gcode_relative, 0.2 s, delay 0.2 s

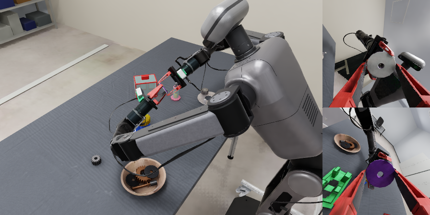R 368 -7 253, 31 90 -31, 75 -3 66, 63. L 371 10 246, -33 -78 54, -2 58 82, 62. Camera -140 808 906, 42 -66 -63, -84 -54 0

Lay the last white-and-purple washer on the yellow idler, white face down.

T1 G91 G1 X0.3 Y0.3 Z-0.4 A-0.2 B-0.1 C-0.1 S22.5
T2 G91 G1 X0.0 Y0.0 Z0.0 A0.0 B0.0 C0.0 S75.8
